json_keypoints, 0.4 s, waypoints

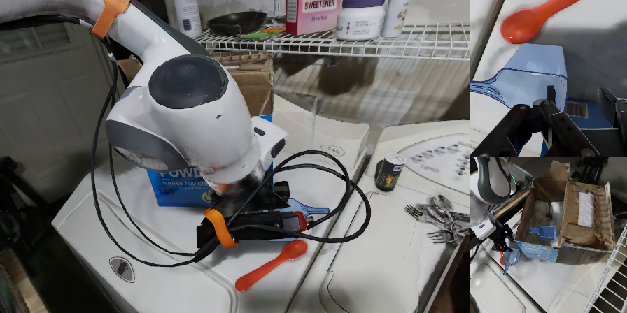R 480 -304 67, 40 8 -91, -56 81 -18, 44. Camera 197 -509 446, 62 55 -57, 62 -78 -8
{"arm": {"points": [431.9, -313.4, 177.0, 498.0, -330.4, 73.1, 462.2, -278.0, 61.8]}}

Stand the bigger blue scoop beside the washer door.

{"arm": {"points": [447.3, -318.3, 161.4, 512.1, -335.7, 56.9, 476.7, -284.1, 45.7]}}
